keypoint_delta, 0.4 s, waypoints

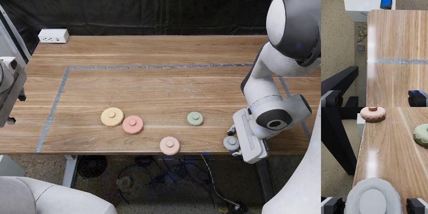R 274 767 431, -58 82 -1, -1 0 100, 74. L -442 558 432, 0 100 0, -2 0 100, 77. Camera 781, 0 79 62, 100 0 0

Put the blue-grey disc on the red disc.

R499491499502501505501500496 L499499500502501504502501495
